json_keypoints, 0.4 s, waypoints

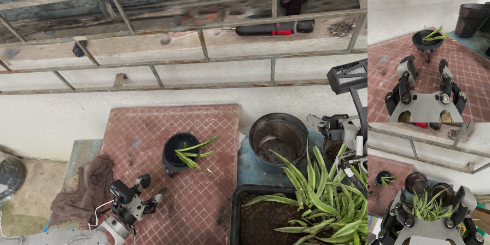R 457 -340 355, 79 22 -57, 28 -96 2, 120. L 354 127 79, 86 -49 -17, -49 -87 0, 56. Camera 151 -202 872, 45 29 -85, 14 -96 -25
{"right": {"points": [361.8, -366.4, 423.8, 437.0, -273.1, 353.4, 476.3, -407.7, 356.7]}, "left": {"points": [251.2, 185.0, 99.3, 335.2, 93.5, 78.9, 372.9, 159.9, 79.2]}}

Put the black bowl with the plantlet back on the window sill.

{"left": {"points": [280.7, 172.5, 90.1, 367.3, 85.5, 69.4, 399.9, 143.2, 69.6]}}
